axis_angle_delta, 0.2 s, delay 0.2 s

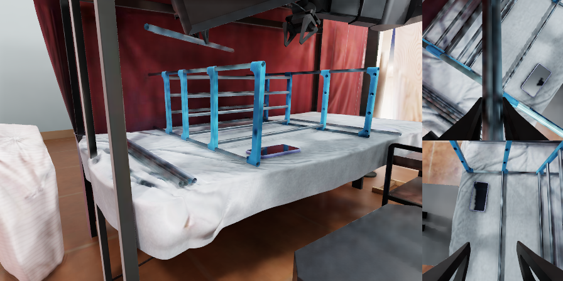R 442 0 344, -6 50 -86, 99 10 -1, 57. L 510 319 335, 31 -44 -84, -81 -59 2, 23. Camera -186 717 210, 83 -51 -22, -52 -85 -1

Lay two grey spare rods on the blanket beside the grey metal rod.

right position: 4.6 -2.9 2.2; rotation: 0.99 0.09 -0.14 4.8; gripper: 5.5
left position: -2.0 -12.4 -0.6; rotation: 0.06 -0.01 -1.00 17.8; gripper: 0.0
